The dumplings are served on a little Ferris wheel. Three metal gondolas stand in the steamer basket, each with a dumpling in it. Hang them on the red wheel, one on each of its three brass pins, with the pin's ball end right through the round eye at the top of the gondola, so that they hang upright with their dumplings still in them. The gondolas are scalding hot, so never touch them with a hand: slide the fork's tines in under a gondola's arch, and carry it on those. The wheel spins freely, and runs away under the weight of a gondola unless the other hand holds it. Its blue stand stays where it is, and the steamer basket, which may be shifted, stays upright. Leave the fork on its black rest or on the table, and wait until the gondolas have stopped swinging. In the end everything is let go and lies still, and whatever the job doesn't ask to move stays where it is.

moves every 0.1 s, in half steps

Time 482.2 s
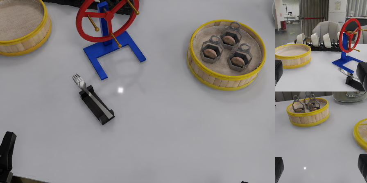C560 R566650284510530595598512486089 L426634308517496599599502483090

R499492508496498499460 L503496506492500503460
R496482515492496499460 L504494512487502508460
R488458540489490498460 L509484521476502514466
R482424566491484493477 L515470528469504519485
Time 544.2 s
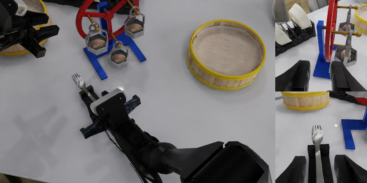C560 R473668346442529576580502560031 L450633375565545562565509425022

R515412477511498506500
R525398466518496511500
R527404463520496513500
R523408466521496515500
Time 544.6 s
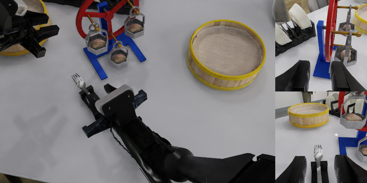C560 R477652341440519578579501561031 L450633375565545562565509425023

R515434477516496512500
R510456484511496508500
R505480491505498503500
R504494497
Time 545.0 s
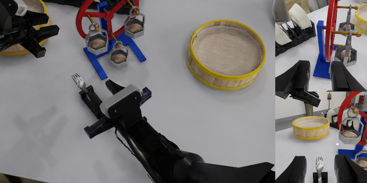C560 R478644339439511578579500562031 L450633375565545562565509425023

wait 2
R500504500
R500504500
R500504500
R500504500
R500504500
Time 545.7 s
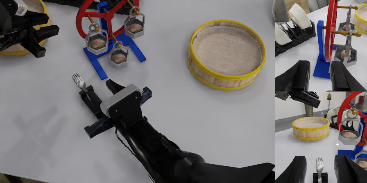C560 R478644339439511578579501562031 L450633375565545562565509425023

hold
hold
hold
hold
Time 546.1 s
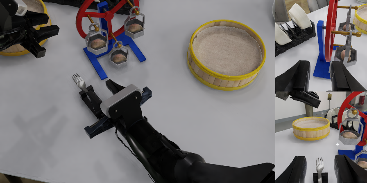C560 R478644339439511578579501562031 L450633375565545562565509425023

hold
hold
hold
hold
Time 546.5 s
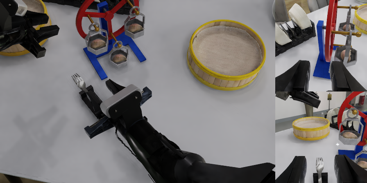C560 R478644339438511578579501562031 L450633375565545562565509425023

hold
hold
hold
hold
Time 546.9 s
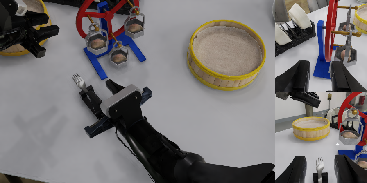C560 R478644339438511578579501562031 L450633375565545562565509425023

hold
hold
hold
hold
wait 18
done
